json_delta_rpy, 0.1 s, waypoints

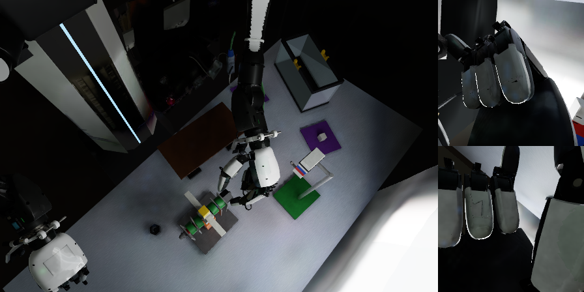R 326 -344 129, 0 10 -99, -100 4 1, 46, tips 39 103 69, 40 33 75, 23 74 8, 39 72 -5, 53 72 -17. L 453 56 173, 4 -100 -7, 98 5 -20, 28, tips 30 -99 71, 31 -45 74, 19 -74 9, 32 -73 -5, 47 -73 -20. Camera 541 -50 857, -27 23 -93, 65 76 0

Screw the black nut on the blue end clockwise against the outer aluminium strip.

{"right": {"position": {"x": 0.0, "y": 0.7, "z": -0.3}, "rotation": {"roll": -0.1, "pitch": 0.0, "yaw": 0.0}, "grip": 0.53, "thumb": {"thumb_x": 0.0, "thumb_y": -0.1, "thumb_z": 0.0}, "index": {"index_x": 0.0, "index_y": 0.6, "index_z": -0.1}}, "left": {"position": {"x": -1.3, "y": -1.5, "z": 0.0}, "rotation": {"roll": 1.4, "pitch": -22.2, "yaw": 0.2}, "grip": 0.15, "thumb": {"thumb_x": -0.1, "thumb_y": -0.6, "thumb_z": 0.2}}}
